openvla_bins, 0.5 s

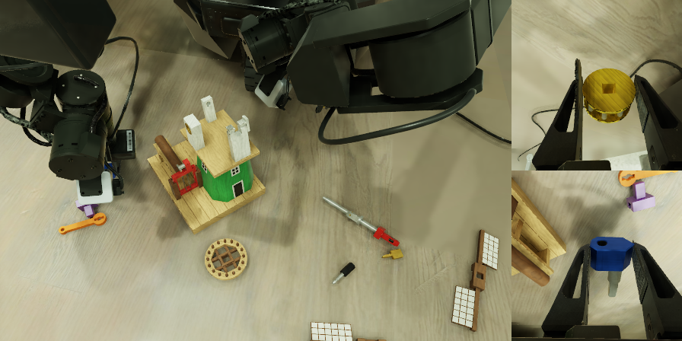R -251 -1 604, -20 50 84, -96 7 -27, 33. L 113 -131 641, 22 44 87, -57 -67 48, 38. Camera 642, 0 -58 -82

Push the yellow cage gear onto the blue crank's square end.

145 121 120 124 162 188 0 128 128 128 128 128 128 0
